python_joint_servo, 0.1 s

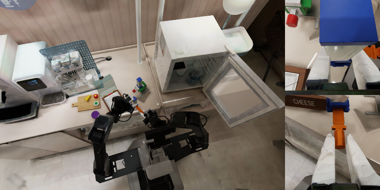R joints 61 118 -30 -60 -31 13, 287 -6 107, 79 41 -46, 46 -89 -1, 15. L joints -29 117 -53 -28 -27 21, 367 34 127, 37 -73 -58, -89 -45 0, 30. Camera -51 93 1136, 41 -12 -90, -28 -96 0
right.servo_j([1.057, 2.067, -0.517, -1.040, -0.538, 0.222])
right.gripper.move(0.015)
left.servo_j([-0.514, 2.044, -0.929, -0.480, -0.473, 0.361])
left.gripper.move(0.030)

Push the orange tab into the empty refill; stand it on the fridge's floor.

right.servo_j([1.054, 2.066, -0.532, -1.018, -0.534, 0.217])
right.gripper.move(0.000)
left.gripper.move(0.010)
